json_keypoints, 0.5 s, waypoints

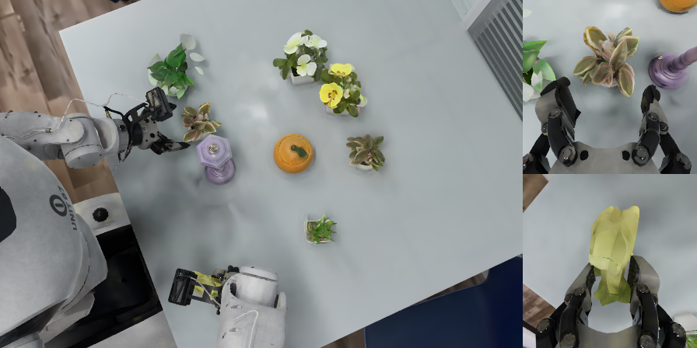R 271 -183 76, -28 21 -94, 60 80 0, 42. L 326 207 69, 82 -1 -58, -1 -100 1, 86. Camera 348 -233 1191, 10 22 -97, 91 -41 0
{"right": {"points": [303.7, -207.8, 188.6, 251.9, -207.9, 75.9, 289.2, -158.1, 75.9]}, "left": {"points": [228.5, 208.2, 138.2, 326.0, 153.4, 69.6, 326.8, 259.9, 68.3]}}

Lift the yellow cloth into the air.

{"right": {"points": [303.4, -207.7, 188.6, 264.1, -191.1, 76.0, 276.0, -175.1, 76.0]}, "left": {"points": [218.9, 210.4, 146.7, 315.3, 154.3, 76.9, 317.2, 262.3, 76.1]}}
